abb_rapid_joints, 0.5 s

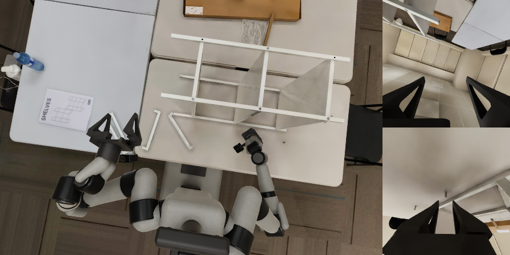R joints 29 49 -1 -129 -89 -20 -69, 341 -289 60, 29 -28 -92, 71 71 1, 30. L joints 23 68 118 -141 23 -47 -87, 278 250 673, 93 -2 -37, -12 94 -33, 89. Camera 227 38 1309, 8 2 -100, 15 -99 0
T_ROB_R: MoveAbsJ [29.4,49.4,-0.8,-128.8,-89.4,-19.6,-68.6], vmax, fine, tool0;
T_ROB_R: g_MoveTo 29.8;
T_ROB_L: MoveAbsJ [22.7,67.6,117.9,-141.0,23.3,-46.9,-86.8], vmax, fine, tool0;
T_ROB_L: g_MoveTo 89.3;

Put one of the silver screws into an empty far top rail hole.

T_ROB_R: MoveAbsJ [27.5,47.8,-2.8,-124.7,-91.7,-19.5,-66.5], vmax, fine, tool0;
T_ROB_R: g_MoveTo 29.3;
T_ROB_L: g_MoveTo 89.2;
